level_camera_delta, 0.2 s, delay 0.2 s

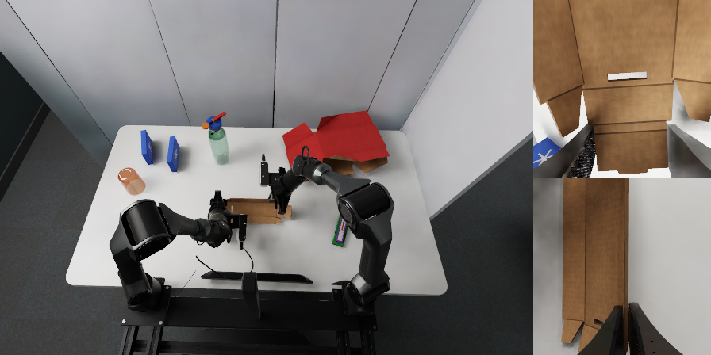R 20 907 459, -41 91 0, 1 0 100, 2. L -164 939 435, -14 74 66, -2 67 -75, 46. Camera 978, 0 86 51, 100 0 0

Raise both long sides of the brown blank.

R502516504501499500498 L501510503496499499493
